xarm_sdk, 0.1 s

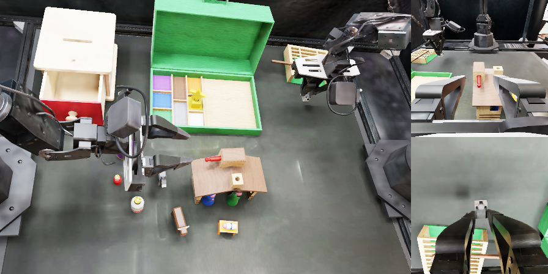R 215 -241 59, 0 -1 -100, -4 100 -1, 14. L 11 95 158, 3 -99 -12, -100 -3 0, 40. Camera -260 191 700, 46 -21 -86, -10 -98 19
right.set_servo_cartesian([215.4, -241.2, 58.7, -179.3, -0.2, -177.4])
right.set_gripper_position(231)
left.set_servo_cartesian([10.6, 94.6, 158.5, 178.6, -83.1, -87.0])
left.set_gripper_position(639)

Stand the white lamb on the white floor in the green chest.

right.set_servo_cartesian([199.2, -203.4, 69.4, -179.8, 0.3, -177.9])
right.set_gripper_position(0)
left.set_servo_cartesian([10.5, 94.7, 158.4, 178.7, -83.0, -87.1])
left.set_gripper_position(637)
